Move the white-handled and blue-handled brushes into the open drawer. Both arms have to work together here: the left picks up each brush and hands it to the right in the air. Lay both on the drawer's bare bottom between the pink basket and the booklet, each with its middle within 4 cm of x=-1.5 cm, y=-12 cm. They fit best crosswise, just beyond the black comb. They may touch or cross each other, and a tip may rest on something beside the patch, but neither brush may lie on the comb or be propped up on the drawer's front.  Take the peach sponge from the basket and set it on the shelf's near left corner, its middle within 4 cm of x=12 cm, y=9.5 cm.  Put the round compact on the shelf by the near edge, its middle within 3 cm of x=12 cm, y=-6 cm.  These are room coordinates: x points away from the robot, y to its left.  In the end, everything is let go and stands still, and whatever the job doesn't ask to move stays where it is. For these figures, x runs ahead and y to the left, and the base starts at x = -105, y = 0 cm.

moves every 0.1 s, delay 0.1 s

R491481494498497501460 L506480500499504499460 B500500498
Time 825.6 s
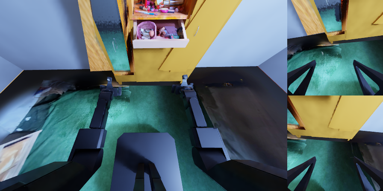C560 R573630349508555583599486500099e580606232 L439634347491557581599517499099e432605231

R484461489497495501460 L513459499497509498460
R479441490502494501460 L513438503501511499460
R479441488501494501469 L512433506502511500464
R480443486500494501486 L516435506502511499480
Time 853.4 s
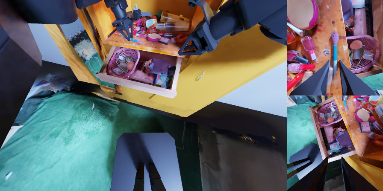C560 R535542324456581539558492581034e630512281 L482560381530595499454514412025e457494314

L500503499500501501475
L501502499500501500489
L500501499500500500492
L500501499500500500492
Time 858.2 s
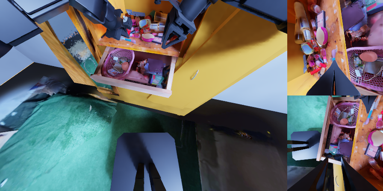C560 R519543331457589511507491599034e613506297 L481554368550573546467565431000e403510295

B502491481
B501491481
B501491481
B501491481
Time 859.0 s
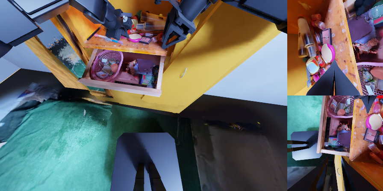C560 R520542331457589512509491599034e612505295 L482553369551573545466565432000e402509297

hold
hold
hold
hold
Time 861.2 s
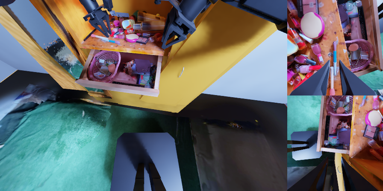C560 R520543332457589511507491599034e614506298 L455554374531595497463509408024e437488307

L491504505497498504500
L494505503499499503500
L495505501e498507502
L497505500e497507502
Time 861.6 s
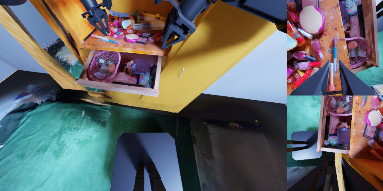C560 R520543332457589511507491599034e614506298 L452553375526596495464505407024e444488309

L506507498498499497500
L501509498
L498506499
L499502500
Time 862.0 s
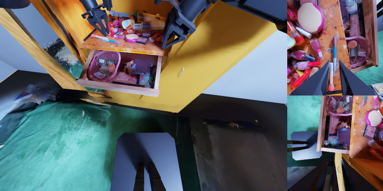C560 R520543332457589511507491599034e614506298 L453554375527596494464504407024e444489309

hold
hold
L499502500
hold
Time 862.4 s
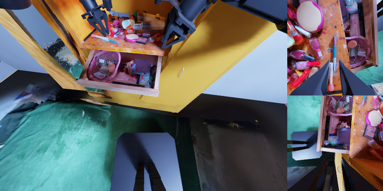C560 R520543332457589511507491599034e614506298 L452554375527596494465504407024e444489309

hold
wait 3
L500506500500501503500
L499512500501501506500
L503511499500501504500
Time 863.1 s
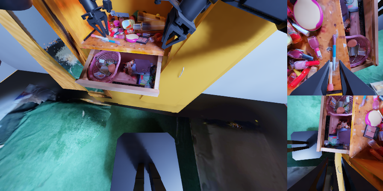C560 R520543332457589511507491599034e614506298 L450556375522597495465503406024e444490310

L510509497
L508508498500502500500e495507501
L508510498
L508507497499502498500
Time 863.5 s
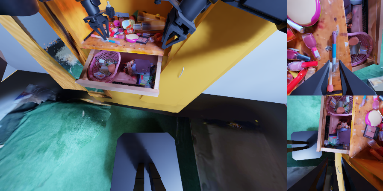C560 R520543332457589511507491599034e614506298 L451559376519598495465502406024e443492310

L503506498
L503506499
L502509498
L503507498
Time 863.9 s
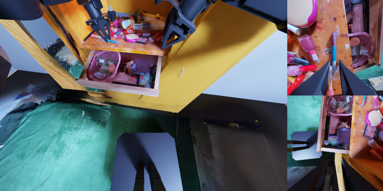C560 R520543332457589511507491599034e614506298 L451561376518598495464501407024e443493310

L503504498
L503504498
L503504498
L503504498
L503504498
L503504498
L503503498
L503504498
L502504498
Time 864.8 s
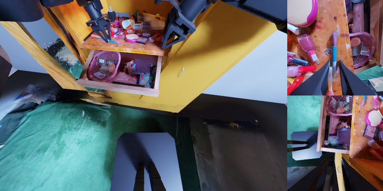C560 R520543332457589511507491599034e614506298 L451562376519598495464502407024e442494311

L503504498
L503504498
L503504498499501499476
L503504498499501500476
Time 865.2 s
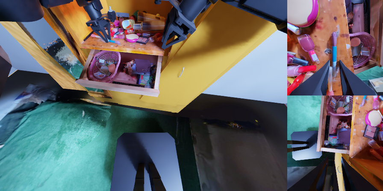C560 R520543332457589511507491599034e614506298 L451562376519598495464502407018e442494310

L503504498499501500488
L502503498499501500494
L501503498499501500494
L501503499499501501494
L501503499
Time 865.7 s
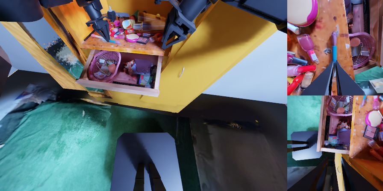C560 R520543332457589511507491599034e614506298 L452562376521598495464503407007e442494310

L500503499
L500503499
L500503499
L501503499
L501503499
L501503499
L501503499
L501495499
L500488498
L499481499
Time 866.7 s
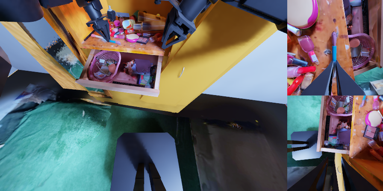C560 R520543332457589511507491599034e614506298 L452562375522597493464502407007e442494310

L498474501
L498476504503500502494
L498480505504500502494
L499487503503500502494
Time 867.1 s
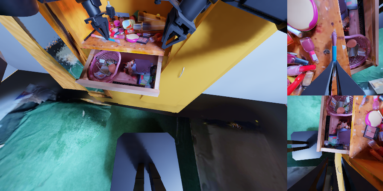C560 R520543332457589511507491599034e614506298 L452559374522597492463500407007e443492310

L499488503
L499487503
L499487504
L499489503
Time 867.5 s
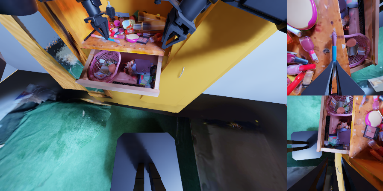C560 R520543332457589511507491599034e614506298 L452558374520598492463500407007e443491310

L499494502
L499497501
hold
L499498501
hold
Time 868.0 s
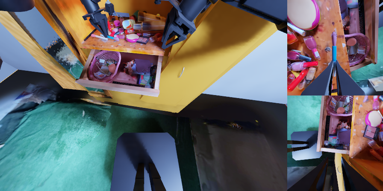C560 R520543332457589511507491599034e614506298 L452556375520598494463501407007e443490309

hold
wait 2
R493501501500498499500 L500499498504500498494
R485501501500496499500 L501497496509500496494
R479500502500496499500 L506495490509501489494
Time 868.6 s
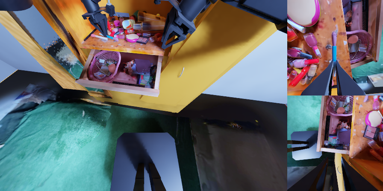C560 R520543332457589511506491599034e613506298 L451555376516599500463506407007e439490308

R478500502500496499500e480488512 L505497490508501490494
R479501503500496499500e480486510 L509505489507502490494e456518486
R481499504500496498500 L510504489508503491494e464513485
R480499503500496499500 L498501489510502497494
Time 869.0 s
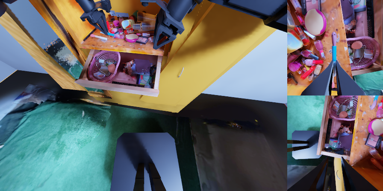C560 R511544332457590507499492600034e606503303 L453552373527595514465523409007e417495301

R480500503500497499500 L502499487510501492494
R480499503500497499500 L502505484511501494494
R479499503500496499500 L505506480511501493494e463511474
R479499503500496499500e478488508 L504504476513502493494e462511470
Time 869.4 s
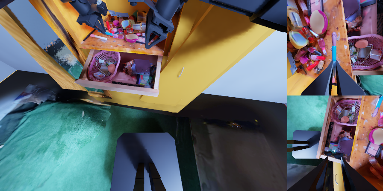C560 R504544333457590504494492600034e598502306 L453550371533588533469543415007e403500293

R480499503500496499500e478487507 L500506474514502495494
R481498505501497498500 L503506472514501494494
R479499504500497499500 L505510471513501494494
R478502503500497499500 L507506470513500494494
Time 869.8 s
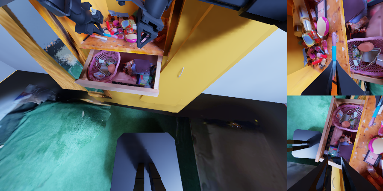C560 R496543333458591502488493599034e590500309 L452549365539576553475564427007e389505281

R477502504500498499500 L505506470513498495494
R476504505 L506509468511495496494
R475506506500499499500 L506511467509493498494
R474507506 L511511464506491498494
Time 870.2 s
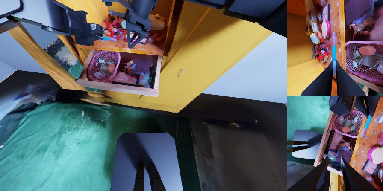C560 R487544334458591500485493599034e581500312 L453550357536560571485579441007e381512271

R473510507 L511512464505488498494
R475512507 L512513464503490497494
R479511506 L510513468501492498494
R484509506 L507510474501493499494
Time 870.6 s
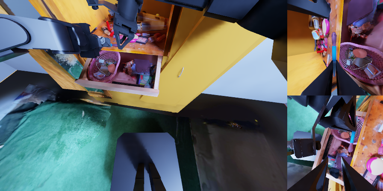C560 R477546335458591499484494599034e572500314 L455552347522552582497585447007e378517267

R491506504 L505508483500496499494e499513499
R492506503 L505509486500497500494e500513500
R491506503 L503506489501495499494
R490507503 L507506487500497499494
